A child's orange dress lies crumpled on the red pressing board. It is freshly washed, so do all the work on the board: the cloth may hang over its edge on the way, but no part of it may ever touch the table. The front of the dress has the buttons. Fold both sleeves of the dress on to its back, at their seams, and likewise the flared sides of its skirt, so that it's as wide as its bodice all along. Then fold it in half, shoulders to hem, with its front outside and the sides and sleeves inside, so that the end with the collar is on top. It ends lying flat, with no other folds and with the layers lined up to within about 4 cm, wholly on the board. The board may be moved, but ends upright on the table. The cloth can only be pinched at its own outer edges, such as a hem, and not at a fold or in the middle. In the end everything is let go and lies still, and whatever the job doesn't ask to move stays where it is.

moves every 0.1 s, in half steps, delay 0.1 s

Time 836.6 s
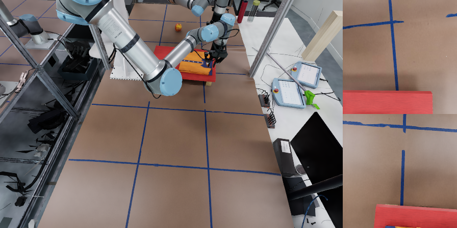C556 R563694476493600501400493503033 L578694575494600501599506486033

R446454406498494486500 L471454621496506486500
R459464429499496490500 L477466592499504490500
R474476453499496492500 L485478558499502494500
R484484472 L490486535
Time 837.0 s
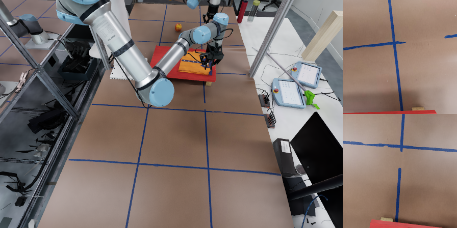C556 R557689465499600500400499500033 L575688589499600500599501483033

R492490485 L494492519
R495494493 L497496510
R498496496 L499498506
L499498504
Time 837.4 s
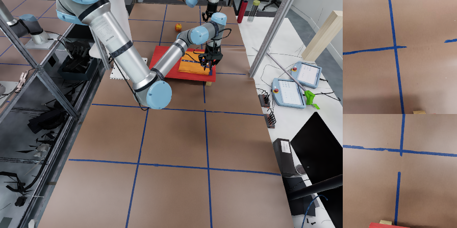C556 R556688463500600500400500499033 L574688591500600500599500483033

hold
hold
hold
hold
